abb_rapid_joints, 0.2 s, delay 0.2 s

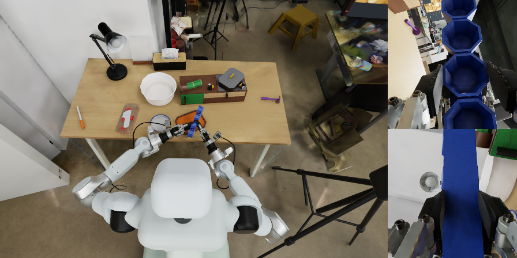R joints -65 56 2 113 108 6 -8, 522 -48 151, 85 50 18, 24 -6 -97, 36. L joints 34 -45 20 -94 -123 24 25, 511 -20 146, 40 -90 17, -24 7 97, 45. Camera -146 -24 1243, 50 -1 -87, 2 -100 2
T_ROB_R: MoveAbsJ [-64.8,56.1,2.2,113.1,107.8,6.2,-8.2], vmax, fine, tool0;
T_ROB_R: g_MoveTo 35.8;
T_ROB_L: MoveAbsJ [34.3,-45.1,20.2,-93.9,-122.8,24.3,25.3], vmax, fine, tool0;
T_ROB_L: g_MoveTo 45.5;

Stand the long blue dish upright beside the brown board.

T_ROB_R: g_MoveTo 0.0;
T_ROB_L: MoveAbsJ [34.3,-45.2,20.2,-93.9,-122.8,24.2,25.2], vmax, fine, tool0;
T_ROB_L: g_MoveTo 0.0;
